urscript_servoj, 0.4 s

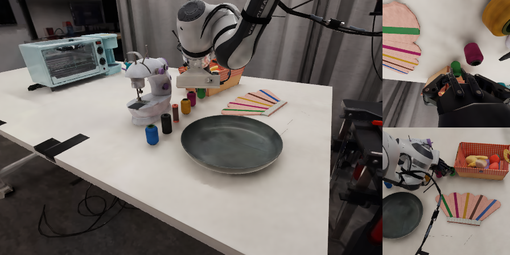R joints 12 53 -27 -99 -39 157 107, 677 -224 49, 16 -59 -79, 96 27 0, 30. Camera 390 518 320, 36 -80 -49, -92 -39 -3
servoj([0.2026, 0.9262, -0.4706, -1.7253, -0.6882, 2.7351, 1.8691])
rq_move(169)

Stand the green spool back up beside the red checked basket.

servoj([0.2002, 0.9418, -0.4690, -1.7061, -0.6896, 2.7246, 1.8767])
rq_move(255)
